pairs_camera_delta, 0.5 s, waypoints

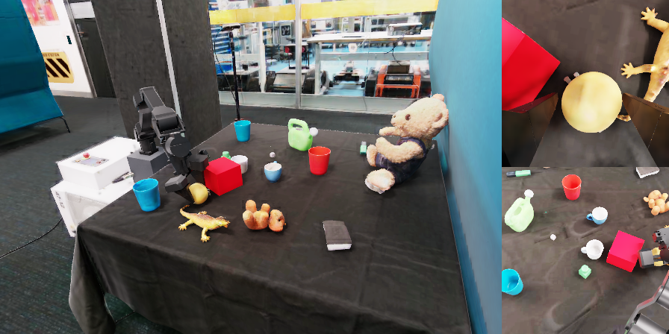R -171 81 962, 39 86 33, -28 45 -85, 82. Camera 536, -7 -89 -46

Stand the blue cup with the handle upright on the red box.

position x=-8 y=-38 z=-14 rotation rx=+0.3 ry=+0.0 rz=+0.1 grip=+1
